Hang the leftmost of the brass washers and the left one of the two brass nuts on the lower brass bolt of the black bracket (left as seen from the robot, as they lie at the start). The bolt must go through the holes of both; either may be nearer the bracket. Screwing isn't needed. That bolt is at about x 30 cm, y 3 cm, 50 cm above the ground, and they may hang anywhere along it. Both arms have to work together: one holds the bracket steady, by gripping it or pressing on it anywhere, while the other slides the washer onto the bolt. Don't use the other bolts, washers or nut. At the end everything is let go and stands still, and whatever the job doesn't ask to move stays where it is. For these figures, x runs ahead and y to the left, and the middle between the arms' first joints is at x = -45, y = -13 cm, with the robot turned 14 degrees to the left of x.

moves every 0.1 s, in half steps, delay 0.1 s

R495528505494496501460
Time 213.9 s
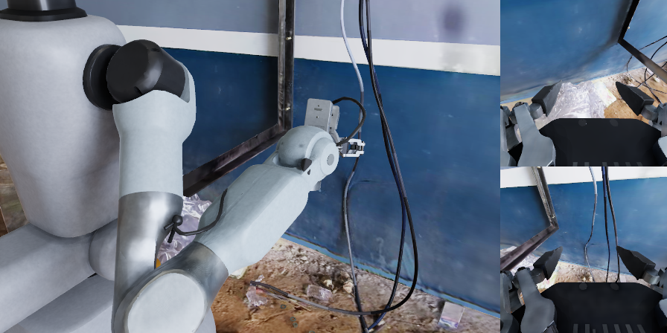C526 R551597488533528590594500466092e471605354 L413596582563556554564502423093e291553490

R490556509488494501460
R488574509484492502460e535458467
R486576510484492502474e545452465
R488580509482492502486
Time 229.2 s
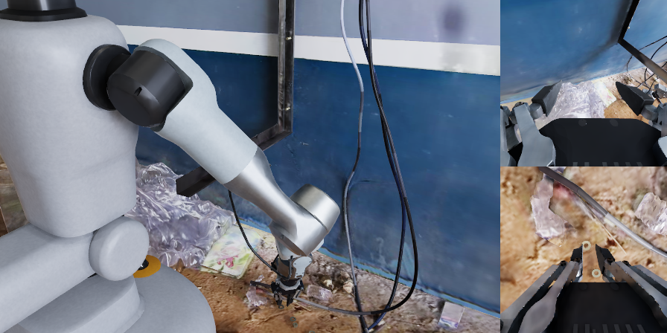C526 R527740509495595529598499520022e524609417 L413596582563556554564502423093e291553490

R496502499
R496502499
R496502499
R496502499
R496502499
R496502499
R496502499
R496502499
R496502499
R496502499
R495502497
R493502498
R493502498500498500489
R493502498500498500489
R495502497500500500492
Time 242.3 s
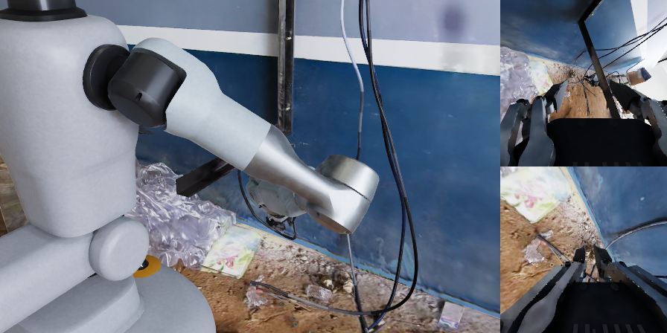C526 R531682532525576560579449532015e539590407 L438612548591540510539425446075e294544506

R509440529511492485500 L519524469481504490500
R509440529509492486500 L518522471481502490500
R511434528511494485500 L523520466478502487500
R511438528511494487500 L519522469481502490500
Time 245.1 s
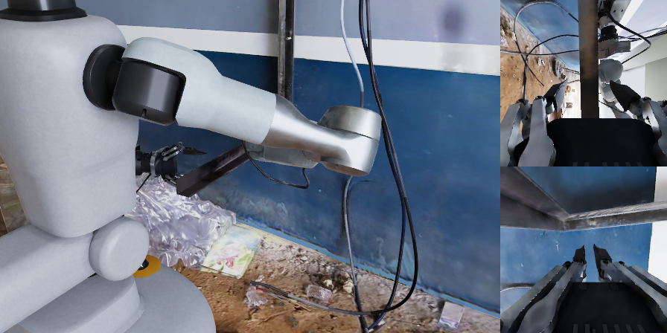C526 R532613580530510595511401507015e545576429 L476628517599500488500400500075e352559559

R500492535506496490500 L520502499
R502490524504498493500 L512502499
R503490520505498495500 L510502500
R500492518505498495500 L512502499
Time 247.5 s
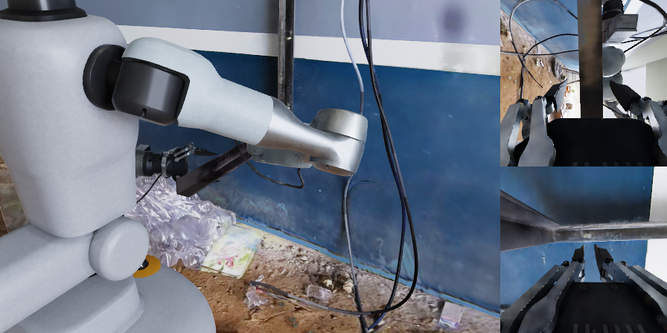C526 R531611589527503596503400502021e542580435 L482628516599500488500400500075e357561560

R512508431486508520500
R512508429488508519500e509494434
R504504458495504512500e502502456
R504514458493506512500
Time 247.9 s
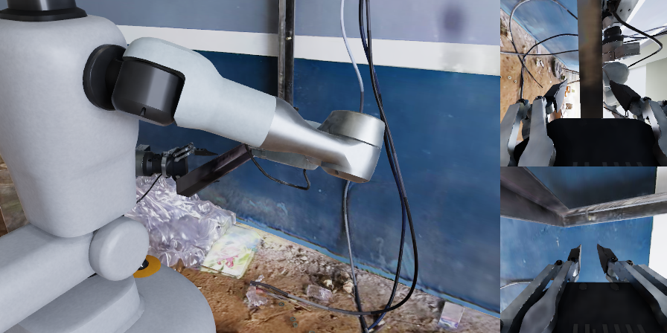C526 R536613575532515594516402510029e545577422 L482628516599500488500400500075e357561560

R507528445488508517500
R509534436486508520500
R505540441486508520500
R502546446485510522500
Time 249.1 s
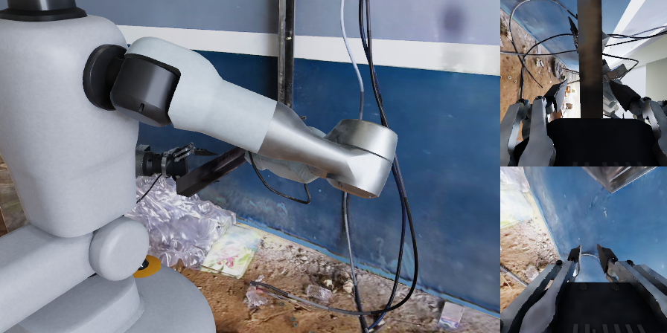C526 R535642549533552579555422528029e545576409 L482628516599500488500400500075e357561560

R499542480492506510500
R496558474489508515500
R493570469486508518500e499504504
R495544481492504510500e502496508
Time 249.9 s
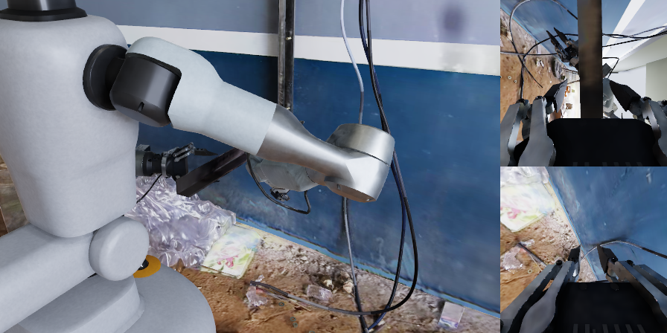C526 R534663539529568567572438532029e545578410 L482628516599500488500400500075e357561560

R496544482492504510500e502496510
R494558475489506515500e503496512
R495570468485508516500
R497544480492506510500
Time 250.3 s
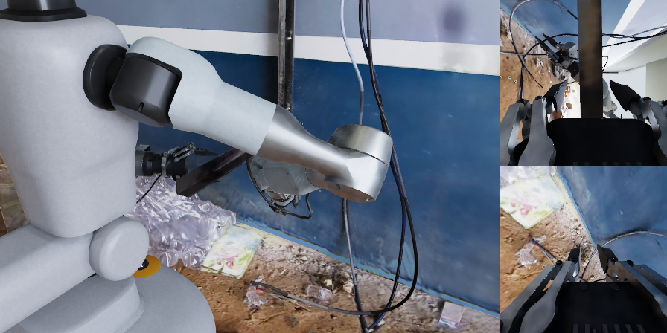C526 R532673535524575561579448533029e544579411 L482628516599500488500400500075e357561560

R495544481492506510500
R494558473489508515500e501502512
R495570468488508517500e499502515
R501544479492504510500
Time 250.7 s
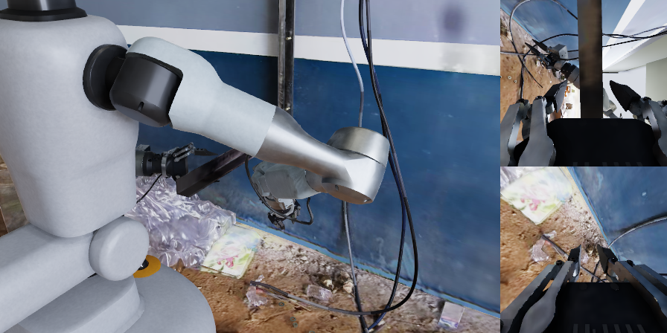C526 R530684530519582555585459532029e544580412 L482628516599500488500400500075e357561560

R501544479492506510500
R494558475489508515500
R492572467486508518500e496508519
R499546480490506511500e502498518
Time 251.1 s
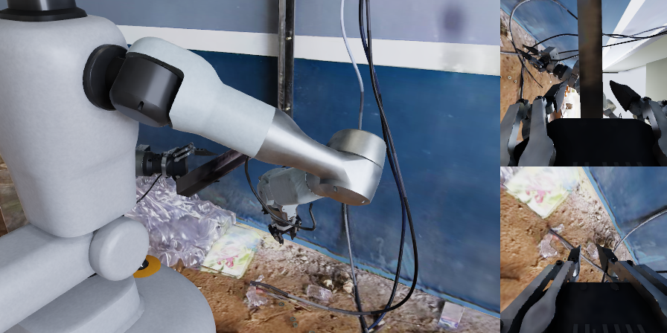C526 R528697524511588547591472530029e543582414 L482628516599500488500400500075e357561560

R503544479492506508500
R496554476491506513500
R494572465486508518500
R498548476490506511500
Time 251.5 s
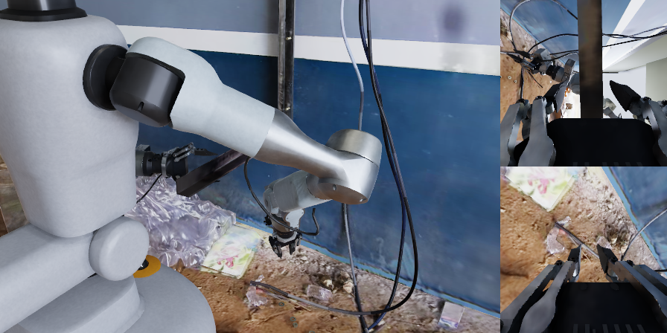C526 R527707520504591540595483528029e543584417 L482628516599500488500400500075e357561560

R501546479492506510500
R492560475489508515500e494512526
R496574468486510518500e489516533
R504544481490504509500
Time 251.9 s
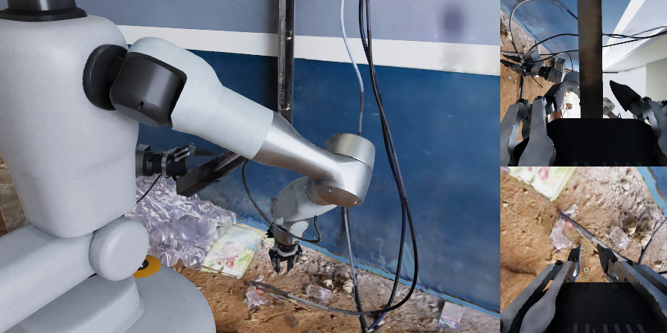C526 R525718515496594534597496524029e541587421 L482628516599500488500400500075e357561560

R509542486495504503500
R499554486495504505500
R497560480493504506500
R502548483495502505500
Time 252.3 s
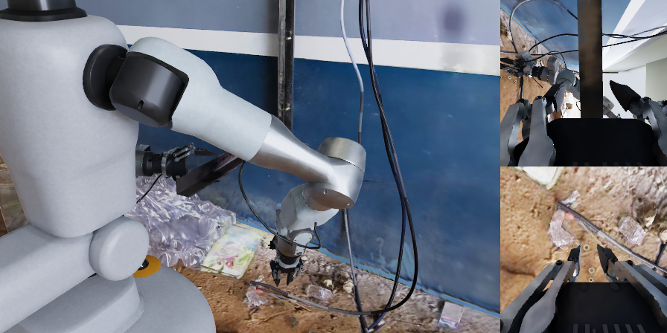C526 R526726513494595531597499522029e539590424 L482628516599500488500400500075e357561560

R502528489
R504524491
R499526496
R499526496
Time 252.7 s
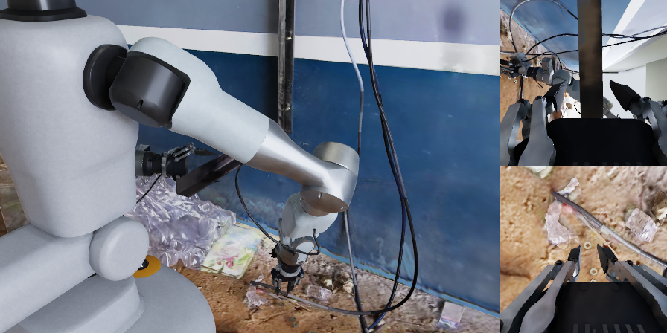C526 R526732512492595530598501522029e537593427 L482628516599500488500400500075e357561560

R501522496
R501518496
R501518496
R499518494
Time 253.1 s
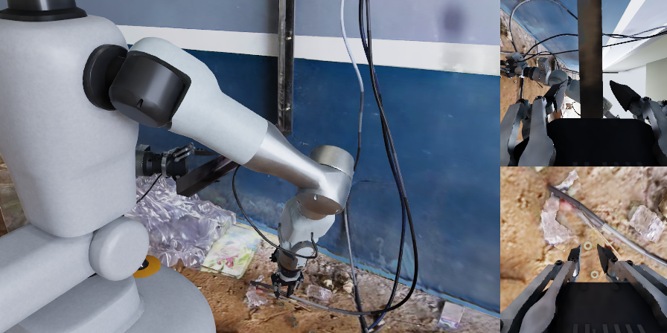C526 R526735512492595530598501521029e535595428 L482628516599500488500400500075e357561560

R501516494
R499510496e498500511
R500506498e500496510
hold
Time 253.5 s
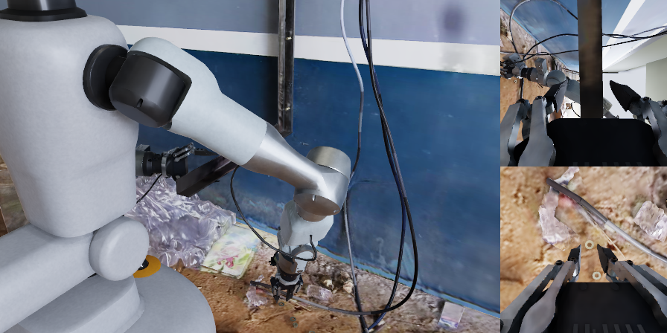C526 R525738511492595530598502522029e534596429 L482628516599500488500400500075e357561560

hold
hold
hold
R502506501500502500495
R502512501500502500495
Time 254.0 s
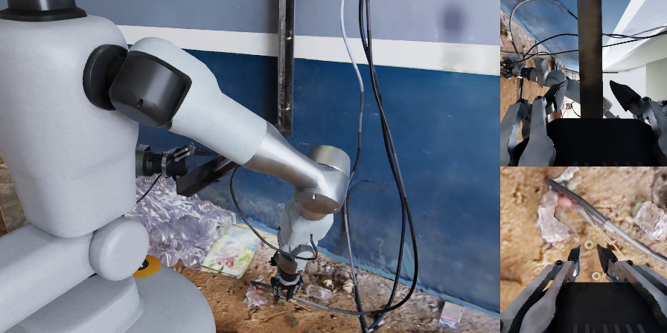C526 R526738512492595530598502521028e534596430 L482628516599500488500400500075e357561560

R502514500
R500512498
R500508498
R497506497
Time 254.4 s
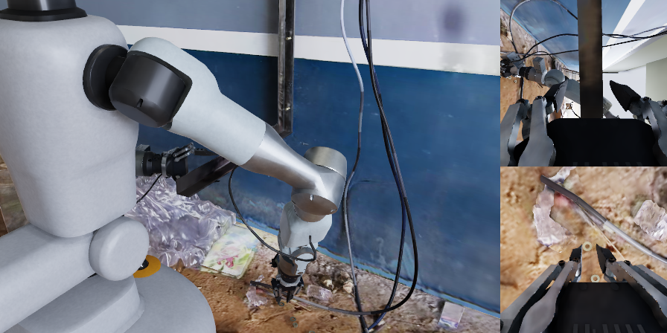C526 R526740512492595530598501521025e533597431 L482628516599500488500400500075e357561560

R497506497
R497504497
R497504497
R497502497
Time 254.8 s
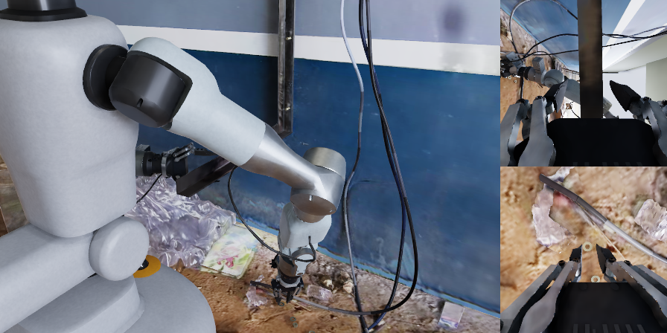C526 R526740512492595530598501521024e533597431 L482628516599500488500400500075e357561560

R497502497
R497502497
R497502497
R497502497
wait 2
R497498497500498492500
R495496497502498483500
R491498496502500491500
R491500498
R502502500
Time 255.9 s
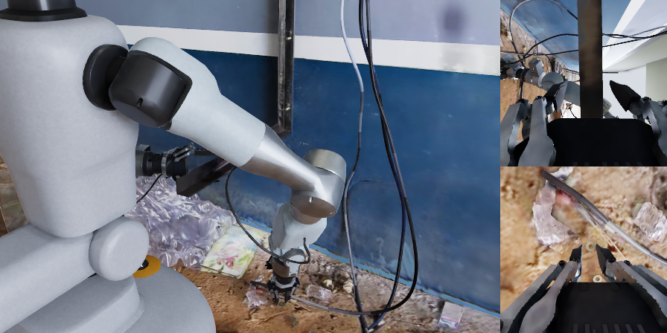C526 R525740512498595531598495522024e533598430 L482628516599500488500400500075e357561560

R504504499
R504504499
R504504499
R503504497
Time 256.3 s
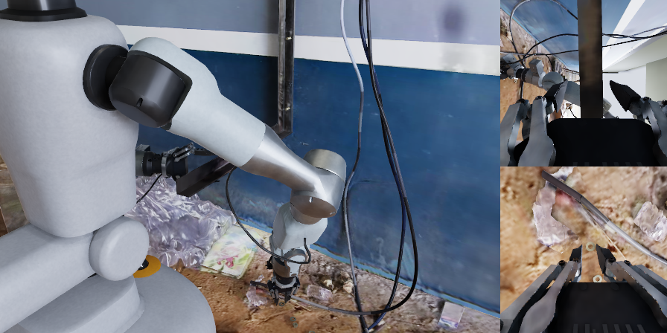C526 R525740512498595531598495521024e533598430 L482628516599500488500400500075e357561560

R503504497
R503504497
R503504497
R503504497
R503504497
R503504497
R503504497
R503504497
R503504497
R503504497
R503500497497500505500
R504496499496500511500
R506498499498500507500
R511500504
R505502503
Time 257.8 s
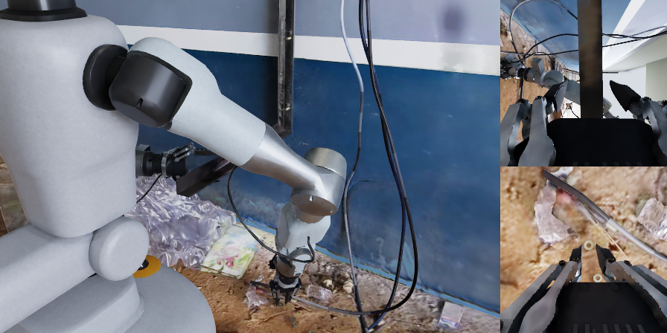C526 R525740511493595529598500522024e533597431 L482628516599500488500400500075e357561560

R503502503
R503502503
R503502503
hold
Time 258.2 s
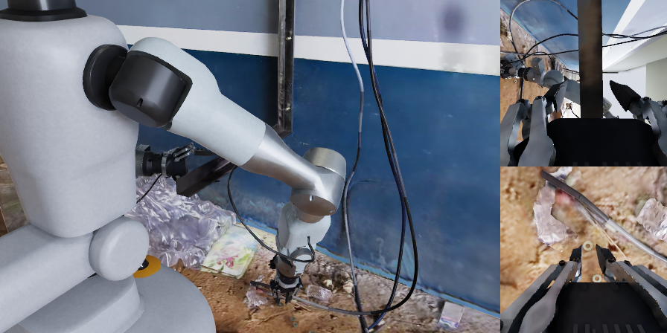C526 R526740511493595529598501522024e533597431 L482628516599500488500400500075e357561560

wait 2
R502502501500500500493
R502502500500500500493
R502502501500502498495
R504502499
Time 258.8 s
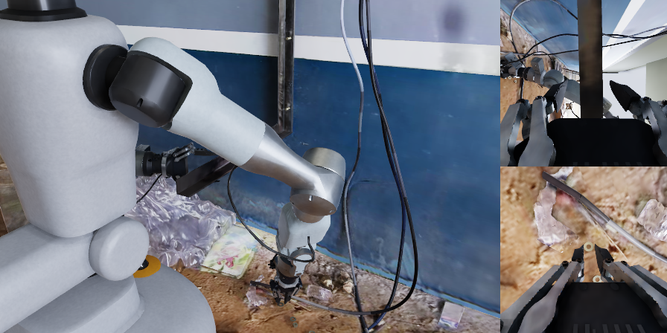C526 R525741512493595530598501522019e533597432 L482628516599500488500400500075e357561560

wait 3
R503502497
R503502497
R503502497
R503502497
R503502497
R503502497
R503502497
R503502497
R503502497
R503502497
R503502497
R503502497
R503502497
R503502497
R503502497
R503502497500500500495
R503502497500500500495
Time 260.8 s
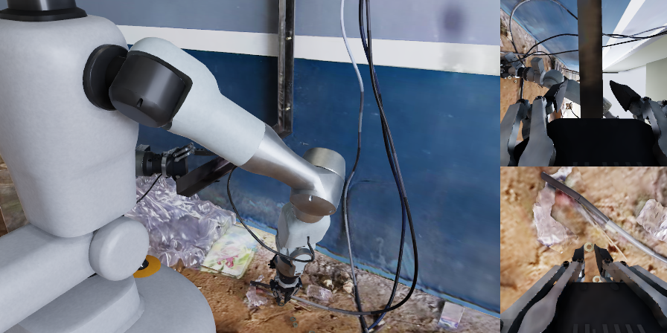C526 R525741512493595530598501521017e533597432 L482628516599500488500400500075e357561560

R503502497
R503502497500500498506
R503502497
R503502497
R503502495
R503502495
R503502497
R503502497
R503502497
R503502495
R503502495
R503502497
R503502497
R503502497
R503502495
R503502495
R501496498
R502492500
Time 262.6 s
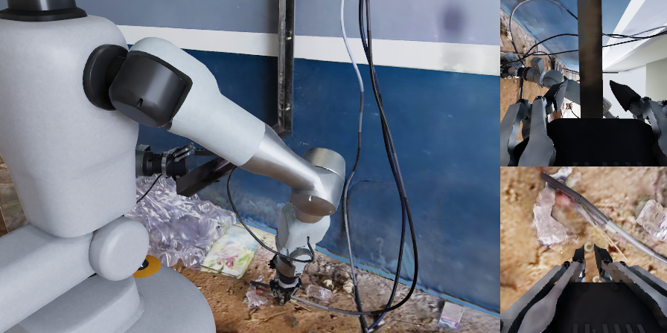C526 R525741512493595530598500521017e533597431 L482628516599500488500400500075e357561560

R502486501
R503482503
R503486503
R503494503
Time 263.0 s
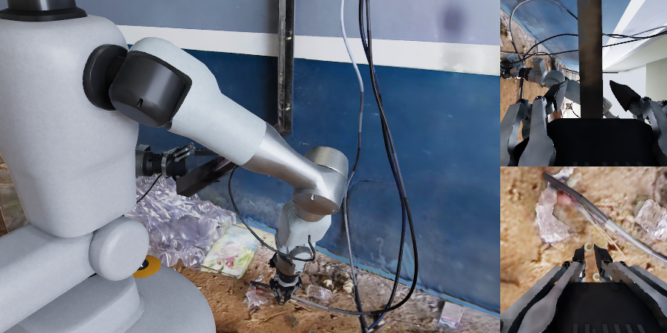C526 R525739511493595529598500522017e534596430 L482628516599500488500400500075e357561560

R503496505
R503496505
R503496505
R503496503
R503496503
R503498503
R503498503
R503498503
R503498503
R503498503
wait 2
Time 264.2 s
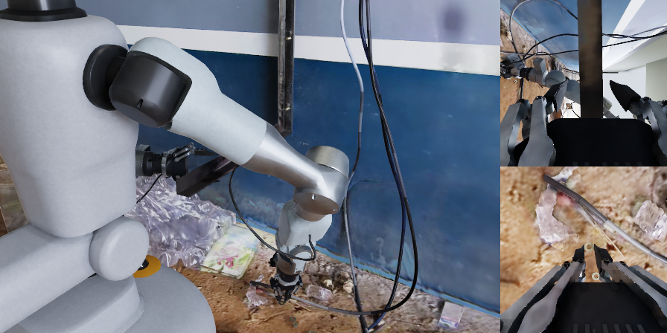C526 R526738511494595529598500521017e534596430 L482628516599500488500400500075e357561560

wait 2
R500488500
R500478500
R501464504
R500456508501500498500
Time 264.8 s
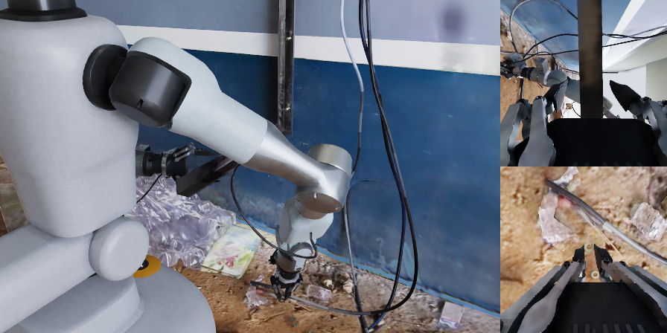C526 R526736511494595529598500521017e536594429 L482628516599500488500400500075e357561560

R502444518508496492500
R500434525511492487500
R500432527513490485500
R497430532513490485500
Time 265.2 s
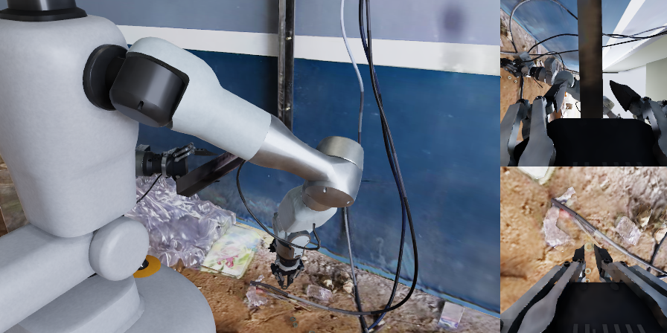C526 R528724515500594534597491524017e539589425 L482628516599500488500400500075e357561560

R501432529511492485500
R501432529513492485500
R501432531513490485500
R500432527511490485500
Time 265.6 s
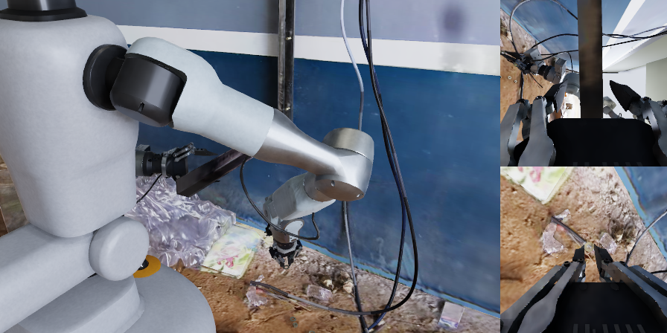C526 R529709522510590543593476529017e543583422 L482628516599500488500400500075e357561560

R503432528513492485500
R500434527513492485500
R500434527510492483500
R503432528512492483500e513472501
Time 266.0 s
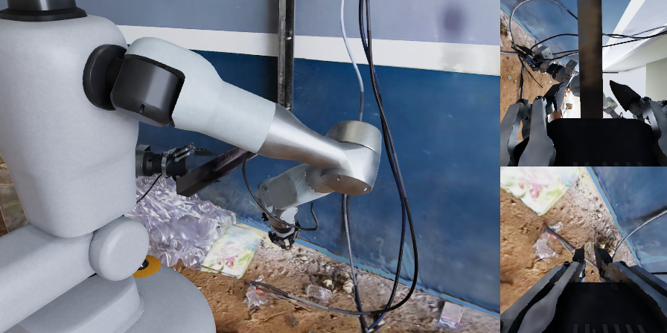C526 R530697527517585550588464531017e544580420 L482628516599500488500400500075e357561560

R501432529513490485500e513470501
R502434526511490485500
R504434526511492485500
R502434526513492485500
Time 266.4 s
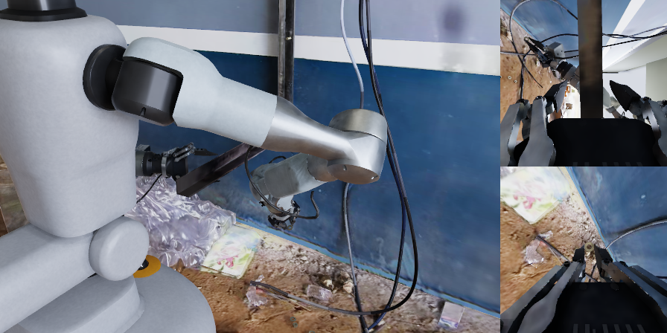C526 R532681534524577559580450532017e546574420 L482628516599500488500400500075e357561560

R504436526512492483500
R504436526510492483500e508472506
R502434526510492483500e510468508
R504432526510492483500
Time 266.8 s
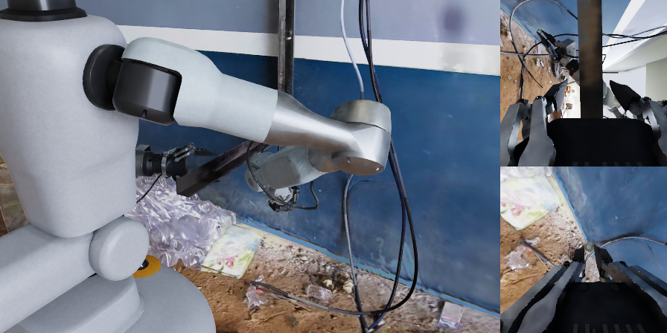C526 R533669540529569566573439532017e548571420 L482628516599500488500400500075e357561560

R502436524511490485500
R504434526513492485500
R506436525512492483500
R504436526510492483500
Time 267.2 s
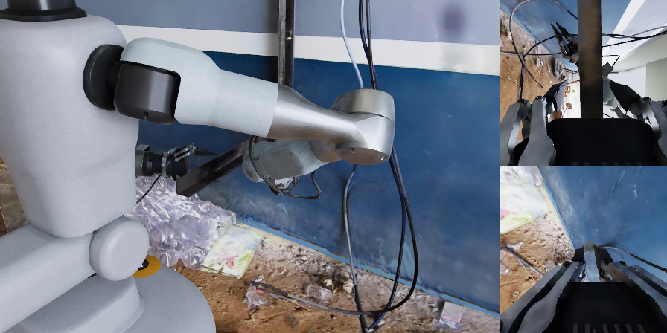C526 R534655546532560573563428530017e549566420 L482628516599500488500400500075e357561560

R506436525510492483500e506468509
R505432528513492485500e507466511
R503434528513492485500
R501434529510490483500
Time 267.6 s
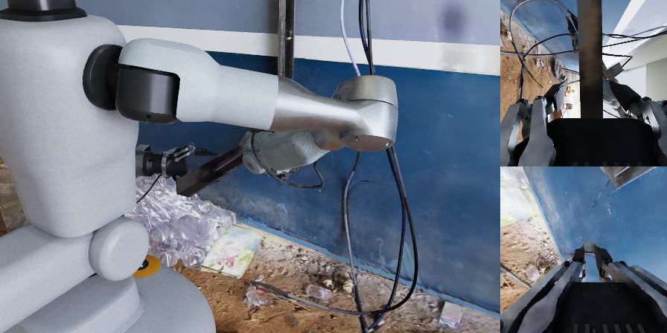C526 R536640552535548581551418526017e550561422 L482628516599500488500400500075e357561560

R501436529510490483500
R503436530512492483500
R502442534512492483500
R497444540512490483500
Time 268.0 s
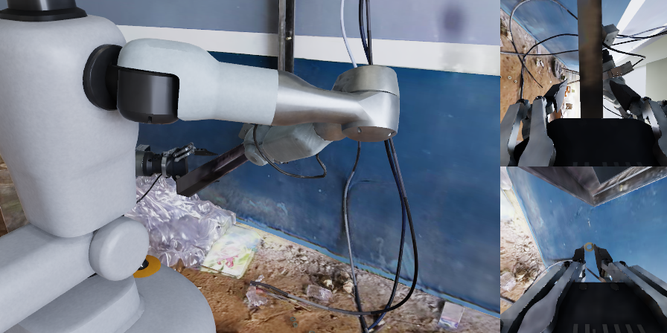C526 R536627559535536586539410522017e550557424 L482628516599500488500400500075e357561560

R499448548514490480500e498480535
R498452552514492480500e498482544
R493460557513490478500
R494466559515490478500
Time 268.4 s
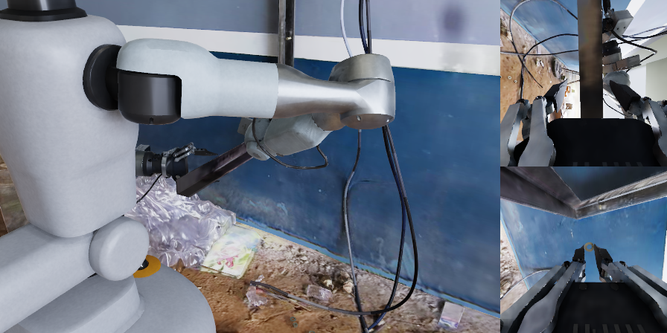C526 R535616569533522592524404515017e550555432 L482628516599500488500400500075e357561560

R492478562514490480500
R492486560512492481500
R495494538507496488500
R495500532506496490500
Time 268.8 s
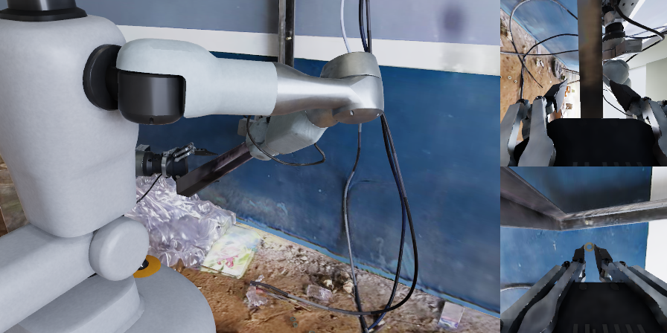C526 R533611581530510595511401507017e547556441 L482628516599500488500400500075e357561560

R493500532506494490500
R491504533506496490500e488500538
R496504526504498493500e489498533
R495502515503496495500
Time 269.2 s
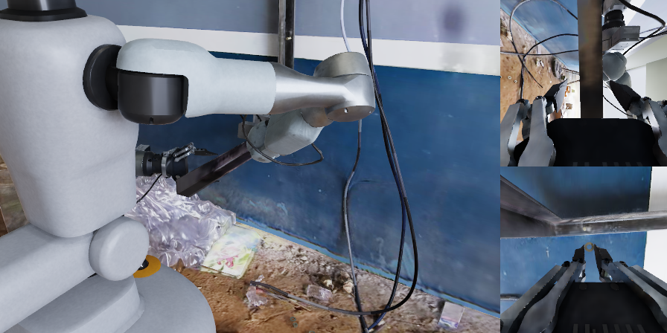C526 R531611587528504596505400503017e546557447 L482628516599500488500400500075e357561560

R499498513
R497502513501498496500
R494502516503498495500
R495502514503498495500
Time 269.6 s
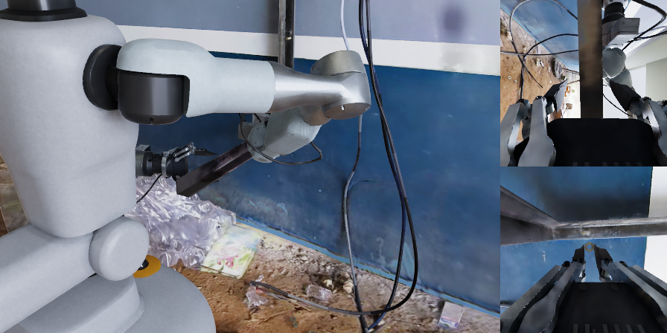C526 R531610590527502596502400501017e544557450 L482628516599500488500400500075e357561560

R495504512
R496502511501498498500
R497504505e495494514
R498504500e496492509
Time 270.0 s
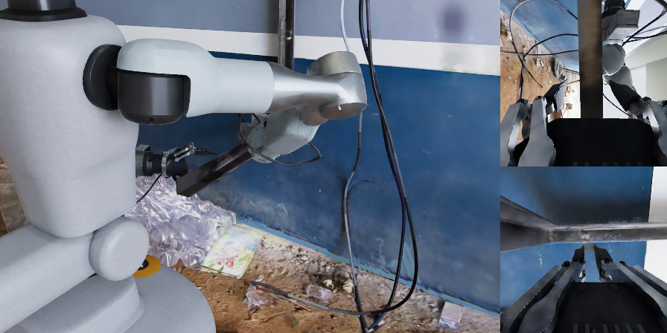C526 R531611592526500597500400500017e543558452 L482628516599500488500400500075e357561560

hold
hold
hold
hold
R496506511 L500498500500500498476
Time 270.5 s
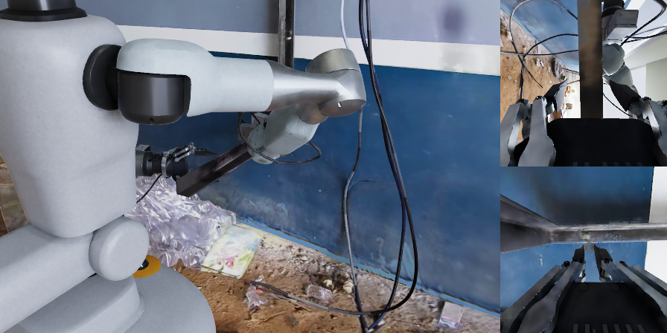C526 R530611592526500597500400500017e543557454 L482628516599500488500400500075e357561560

R494508520 L500496500500500498476
R493510520 L500496500500500500481
R495508515 L500496500500500500493
R497506513 L500496500500500500475
